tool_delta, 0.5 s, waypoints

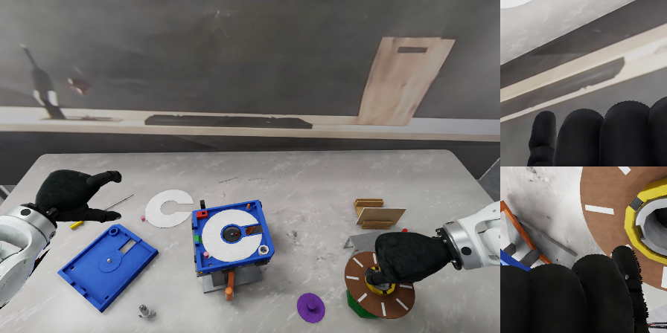R 293 568 262, 4 100 -2, 98 -4 -18, 43, tips -7 -121 189, 7 -172 195, 2 -129 114, 45 -151 89, 21 -128 75. L -322 486 391, 36 85 38, -16 -34 92, 69, tips -52 114 210, -45 193 197, -16 130 115, -2 131 104, 11 127 97. Camera 711, 0 70 72, 100 -1 0

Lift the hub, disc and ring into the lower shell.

R509496505504503481526t486512503i487479508 L500500500500500500502t500500500i500500500l500500500
